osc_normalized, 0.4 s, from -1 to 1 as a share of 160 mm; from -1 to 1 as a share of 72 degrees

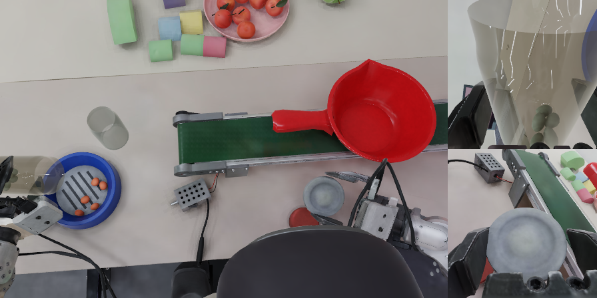R 192 -127 101, 45 81 -38, 88 -31 37, 67. L 266 382 102, 96 -5 -28, -28 -29 -92, 64. Camera 75 50 730, 32 -2 -95, -6 -100 0

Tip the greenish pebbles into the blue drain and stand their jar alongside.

[-0.040, -0.431, -0.291, 0.069, 0.211, -0.285, 0.38, 0.044, -0.015, -0.011, 0.306, -0.028, -0.060, 0.47]
